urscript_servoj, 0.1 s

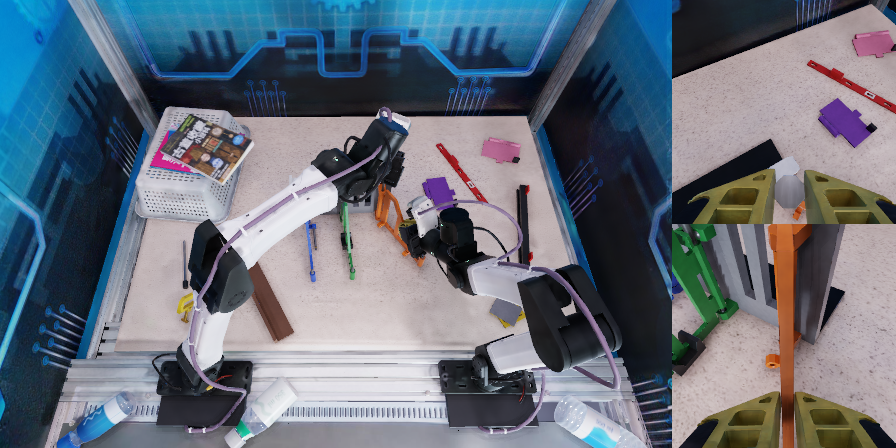R joints 18 83 25 27 -14 -9, 335 -149 96, 71 50 -50, 57 -82 0, 6. L joints -49 117 115 -37 -18 -13, 407 -94 273, 71 -36 -61, -46 -89 -1, 13. Camera -151 12 970, 49 1 -87, 0 -100 -1
servoj([0.3213, 1.4401, 0.4283, 0.4714, -0.2456, -0.1491]) # right
rq_move(240) # right
servoj([-0.8545, 2.0356, 2.0043, -0.6480, -0.3155, -0.2271]) # left
rq_move(218) # left

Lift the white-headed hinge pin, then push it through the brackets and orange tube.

servoj([0.3213, 1.4401, 0.4283, 0.4708, -0.2466, -0.1505]) # right
rq_move(255) # right
servoj([-0.8511, 2.0290, 1.9578, -0.6144, -0.3022, -0.2217]) # left
rq_move(255) # left
